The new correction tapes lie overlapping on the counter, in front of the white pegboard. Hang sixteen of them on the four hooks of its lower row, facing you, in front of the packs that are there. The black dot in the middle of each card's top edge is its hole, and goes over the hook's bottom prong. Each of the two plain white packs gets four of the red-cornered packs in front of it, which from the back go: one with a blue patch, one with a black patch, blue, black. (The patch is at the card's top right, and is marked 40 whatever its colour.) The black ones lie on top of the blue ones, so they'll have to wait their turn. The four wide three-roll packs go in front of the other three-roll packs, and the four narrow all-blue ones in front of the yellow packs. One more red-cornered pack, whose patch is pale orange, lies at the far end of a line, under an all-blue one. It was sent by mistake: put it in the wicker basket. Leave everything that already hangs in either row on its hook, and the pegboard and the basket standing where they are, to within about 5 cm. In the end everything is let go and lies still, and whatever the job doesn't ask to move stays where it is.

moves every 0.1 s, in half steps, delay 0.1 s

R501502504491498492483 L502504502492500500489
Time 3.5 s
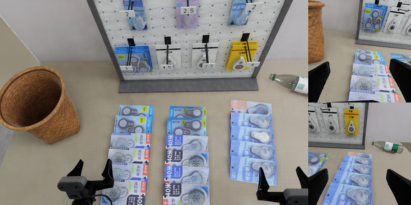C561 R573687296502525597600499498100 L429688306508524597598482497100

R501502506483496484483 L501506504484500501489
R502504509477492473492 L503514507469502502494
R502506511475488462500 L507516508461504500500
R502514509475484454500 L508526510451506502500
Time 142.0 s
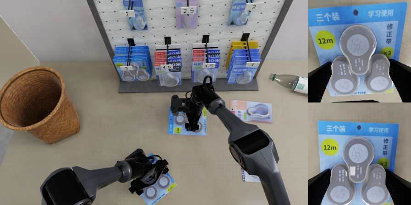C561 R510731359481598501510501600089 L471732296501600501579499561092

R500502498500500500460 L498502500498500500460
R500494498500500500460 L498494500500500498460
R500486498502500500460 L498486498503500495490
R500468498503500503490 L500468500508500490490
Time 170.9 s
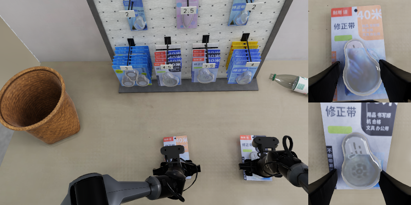C561 R568725304499599514600502493068 L496723311505587549600493503064

R458466561543494511490 L396422537505496513490
R452470570545492510490 L381420542504496517490
R449472575545490510490 L372420544504496519490
R448472579548488506490 L364418544504496521490
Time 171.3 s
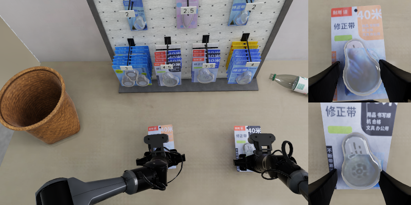C561 R562721312493594533600508498068 L480710318500585552600498505064

R447474583546486504490 L359418546503496523490
R447478583547488502490 L355418545503494523490
R445478584547488500490 L353418546503494523490
R444474588547490500490 L355414547504492521490
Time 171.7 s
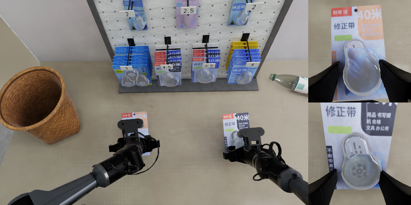C561 R553719324488584553599509509068 L457696326487584553599510509064

R444470588547492500490 L357410549504492519490
R445466593549496498490 L359410547504490517490
R445462595551498499490 L359412546505490515490
R449458595552502497490 L359416546503488513490
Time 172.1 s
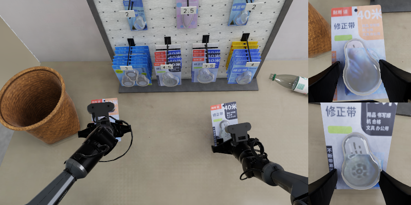C561 R544718336485571569599506516068 L433683335474581553597521516064

R452456592552506497490 L360420544504486509490
R454454588550508494490 L364428544503482503490
R457452585550510494490 L368440543501480496490
R462448582548512494490 L372452544502478490490
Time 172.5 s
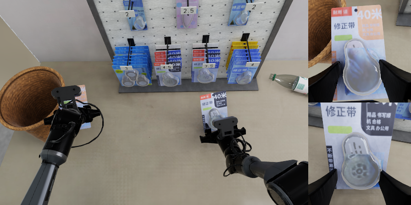C561 R535715349488552584599499515068 L408670343465579551593524527064

R465444576548514496490 L374458543503478486490
R473440568543514499490 L381464542506480481490
R481436561541514501490 L385468541507482479490
R493430552534514503490 L396472539509484479490
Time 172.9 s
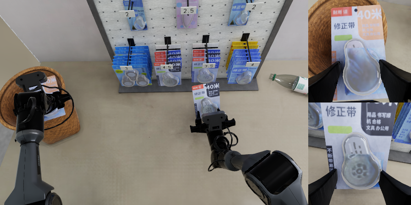C561 R529710360493533594599493509068 L386664350464581546590517541064

R505426544527512508490 L402474536510486480490
R509434533521508509490 L420478532510490482490
R511440525517506508490 L431480528510494484490
R512450519513506505490 L461486518508498490490
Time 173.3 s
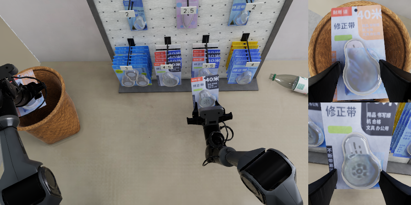C561 R527704366497524597600495505068 L370661355469583547587505550064

R509454514513506505490 L485490511505500495490
R508460512511504504490 L499492506
R508462510512504503490 L503490505
R508462510512504503490 L503490505
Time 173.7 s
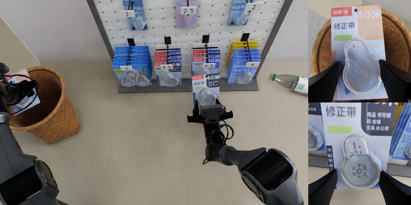C561 R528703367497523597600495504068 L366661356471583547586501551064

R508462510510504502490 L503492505
R507468508507504504490 L503492505
R505480505506502501490 L502494502
R504492501 L502496502
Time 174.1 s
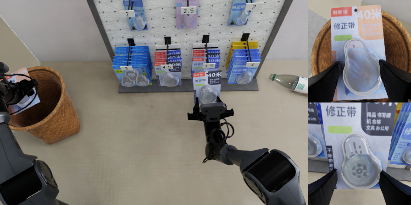C561 R528699368498519598600496503068 L366660357472583548586500550064

hold
hold
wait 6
R498508508 L507516506503492488490
R499512516500502502490 L514532509505484478490
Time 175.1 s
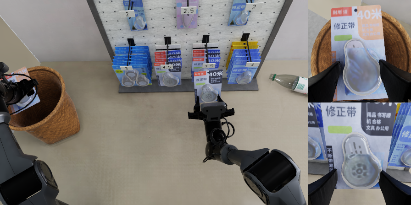C561 R529698368499518598600497502068 L366660357472583548586500551064

R499512524 L519556514507460457490
R498512530502504502490 L519578516509442439490
R498514528 L528584533510426422490
R496516528 L535582548514416415490
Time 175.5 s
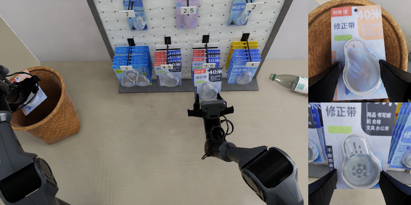C561 R529698371500516599600497501068 L370666360481586548571479567064

R498516526500502502490 L523584544510402408490
R498518526500504502490 L509584535506394403490
R497520526 L495592525499396410490
R497524526500502502490 L484600519491402416490
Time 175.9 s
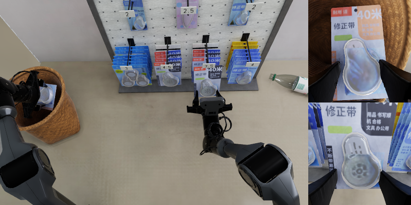C561 R528699375501515599600498499068 L374680367499589546510454588064

R498522528499504504490 L479602510485424435490
R495518532501504506490 L481600504484442450490
R495512532503502505490 L485584503486468468490
R496506530503502505490 L489572504488484481490
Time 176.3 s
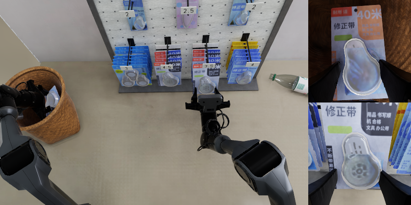C561 R528700380502513599600499498068 L372696369512590541459467585064

R500506520 L494552501490494490490
R497506512 L494536499493496494490
R497510505 L495518497
R497510503 L495510497
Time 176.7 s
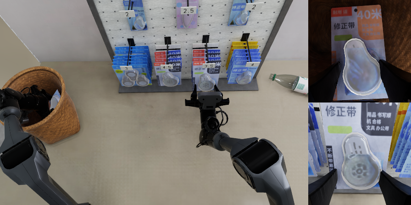C561 R528700382503511599600501497068 L372704369516591537455473585064

R497510503 L495506497
R497510503 L497504497
R497510503 L497504497
R498506502 L497506497
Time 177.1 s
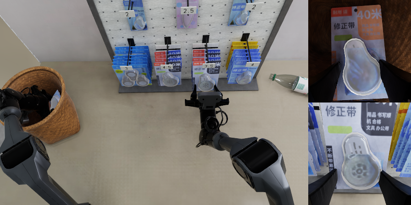C561 R528700383503511599600501497068 L372705369516591537454473585064

R498504502 L497504497
R500504500 L497504497
R500504500 L497502497
R500504500
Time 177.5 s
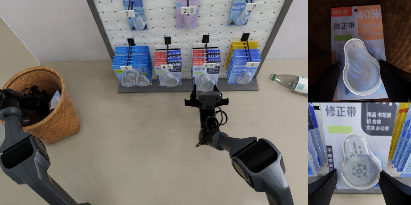C561 R528700383503511599600501497068 L372705369516592537454474585064

hold
hold
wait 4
R500502498500500500515 L500500500500500500515
R500504498500500500515 L500500500500500500515
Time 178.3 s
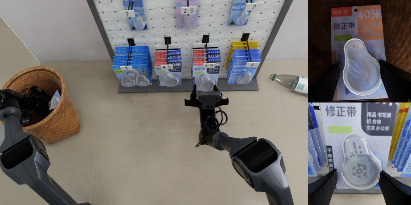C561 R528700383503511599600501497069 L371705369516592537453474585065

R498502489498500500513 L500498500500500500512
R500500482497498497500
R499498457495496495500 L500496500
R495492436493494494500 L500494500
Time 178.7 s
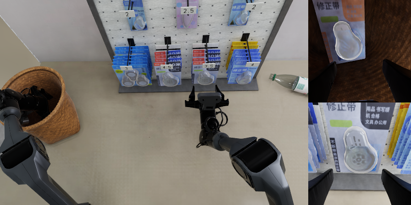C561 R528703381503514599600501497082 L371705369516592537453474584077

R490484430493494494500 L501472496505500503500
R488478434495496497500 L501450494509500506500
R492478443494500499500 L508424493513512517500
R495480446492502498500 L513406495517524526500
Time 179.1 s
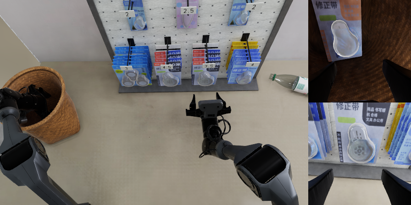C561 R527702372500519598600498500082 L371701369514591540454471584077

R498480451492504498500 L517400487515550546500
R500480453492506500500 L520400482513570562500
R499480457494506501500 L522406476506594579500
R499482459494506501500 L518414473499606590500
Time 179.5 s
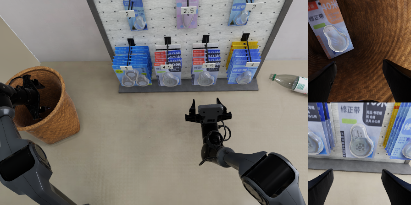C561 R527700365502524597600498499082 L371684368503588547486454588077

R500482461494506501500 L499426457490606594500
R500484463493506503500 L480432440484600595500
R500484469495506503500 L476434448481590588500
R500486473496504501500 L480432461480582582500
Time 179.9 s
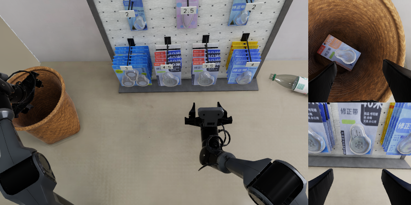C561 R526698360504528596600500496082 L370671362486587548555467577077

R500490480 L483438474484562564500
R501492486 L483440482489546551500
R502494490 L496426481497528534500
R502492492 L505414477503516523500
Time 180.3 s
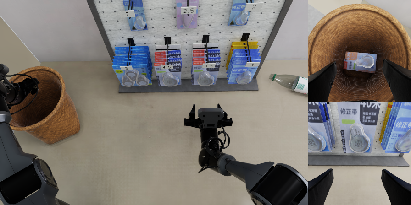C561 R526697358505530595600500495082 L366662358473583548584496554077

R500492492 L514410472509506514500
R500492492 L518412473512502509500
R501494494 L514442481509500506500
R501496496 L511468488
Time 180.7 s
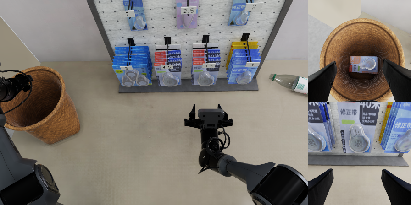C561 R526697357505530595600500495082 L367649355469578554586500550077

R502496498 L508488493
L503494495
L503494495
L503494495
L503494495
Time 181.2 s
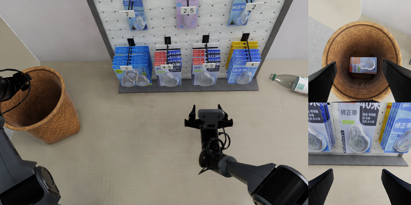C561 R526696357505530595600500495082 L368647354468578555586500550077

L503496497
hold
hold
hold
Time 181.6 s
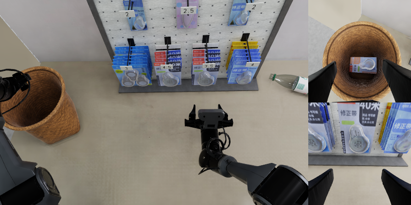C561 R526696357505529595600500494082 L368646354468577555586500551077

hold
hold
hold
hold
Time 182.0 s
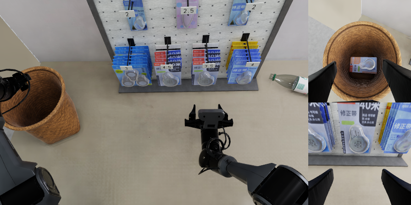C561 R526696357505529595600500494082 L368646354468577555586500551077

hold
hold
hold
hold
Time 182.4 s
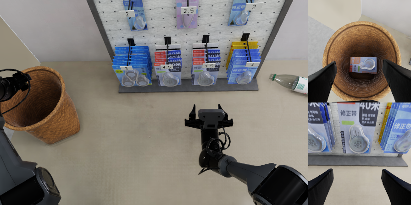C561 R526696357505529595600500494082 L368646354468577555586500550077

hold
hold
hold
hold
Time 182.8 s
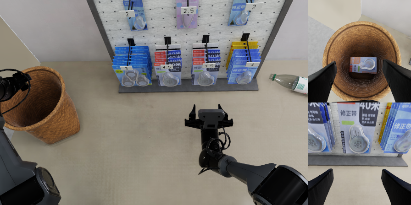C561 R526696357505529595600500494082 L368646354468577555586500550077

done
